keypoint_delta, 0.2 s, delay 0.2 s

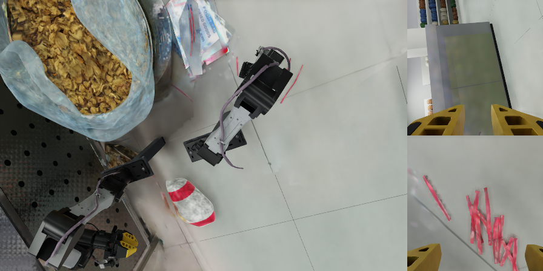R -66 1200 -150, -16 99 -2, 95 15 -28, 65. L -428 759 -710, 94 22 -24, -21 98 7, 20. Camera 1303, -21 92 -33, 97 23 0

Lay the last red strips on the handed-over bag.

R550490473520511504529495497 L500500500499505501501496500
